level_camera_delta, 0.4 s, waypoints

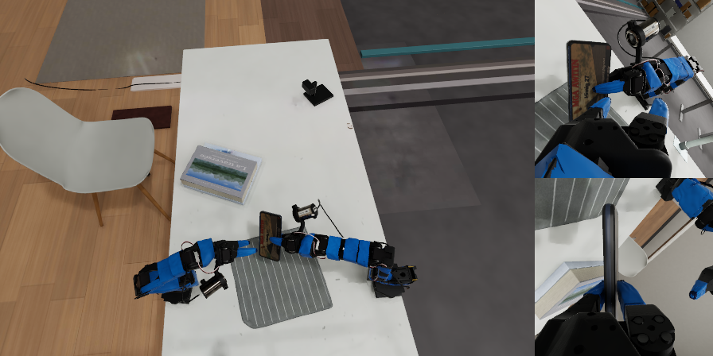R -2 858 261, -87 42 26, -48 -63 -61, 9. L -66 785 223, 89 33 32, 46 -69 -56, 47. Camera 997, -2 88 48, 100 2 0

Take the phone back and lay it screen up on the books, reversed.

R505485423525463479491 L491485459523530523501
